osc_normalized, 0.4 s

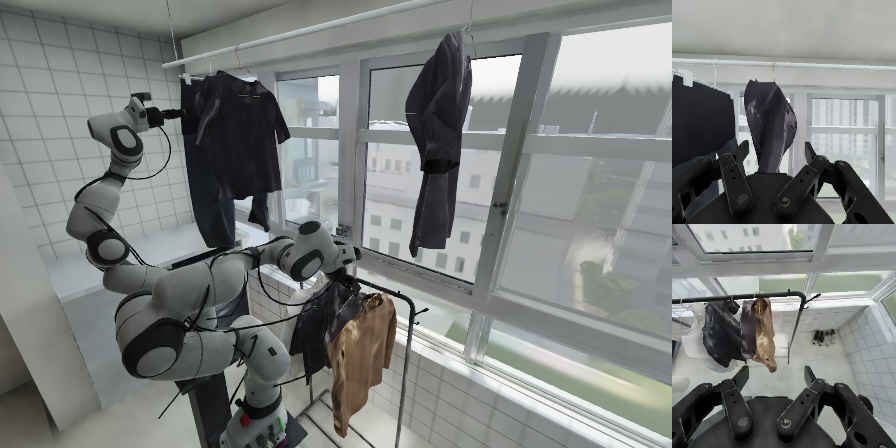R 353 -288 1501, 51 -3 -86, -1 -100 2, 88. L 184 499 2129, 98 3 20, 3 -100 0, 88. Camera -332 -856 2101, 69 63 -35, 68 -73 1

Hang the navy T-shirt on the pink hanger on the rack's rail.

[0.000, 0.000, 0.000, 0.000, 0.000, 0.000, -1.00, 0.011, 0.216, 0.253, -0.006, -0.070, 0.083, -1.00]
